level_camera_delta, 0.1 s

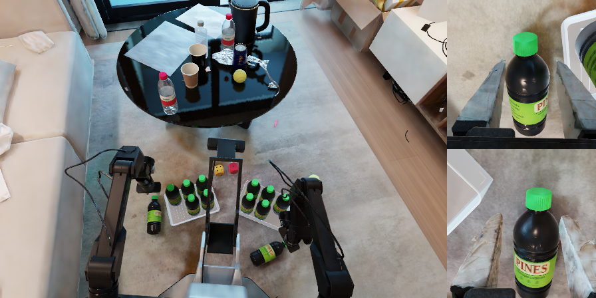R 312 1213 265, 13 98 15, 41 9 -91, 48. L -329 1210 485, 0 100 1, 100 0 5, 48. Camera 1309, 2 85 53, 100 -2 0

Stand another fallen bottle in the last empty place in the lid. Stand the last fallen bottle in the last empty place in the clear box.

R503508490500500500499 L495510506499493500499
